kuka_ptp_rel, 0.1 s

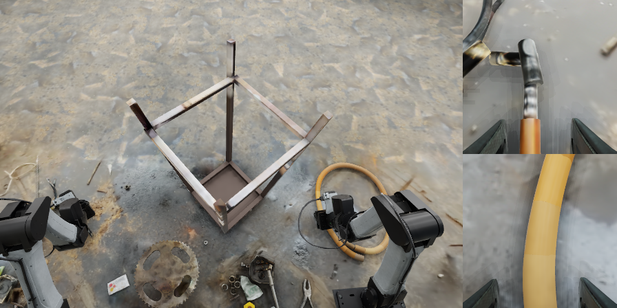R joints 8 116 25 32 1 1, 313 -406 19, 51 6 -86, 11 -99 0, 57. L joints 8 136 40 56 -19 -15, 413 556 22, 68 42 -60, 53 -85 0, 45. Camera 1 2 1088, 49 -6 -87, -8 -100 2

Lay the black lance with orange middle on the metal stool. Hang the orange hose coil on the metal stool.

R: GRIP(55.8)
L: PTP_REL {A1 0.16, A2 -0.03, A3 -0.10, A4 0.14, A5 0.58, A6 0.33}
L: GRIP(43.9)
